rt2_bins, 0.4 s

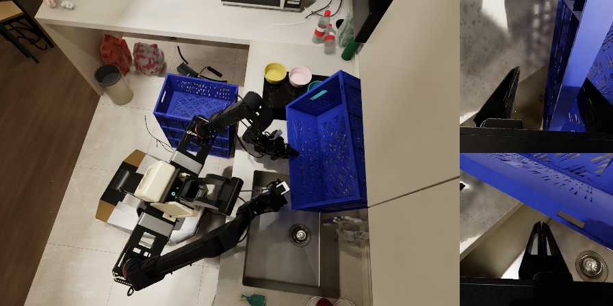R 408 203 57, 59 71 -39, 77 -64 1, 0. L 374 351 72, 78 30 -55, 52 19 83, 60. Camera 272 -140 1181, -14 33 -93, 93 38 0

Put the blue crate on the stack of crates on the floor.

0 128 128 128 128 128 128 255 149 136 125 136 109 126 158
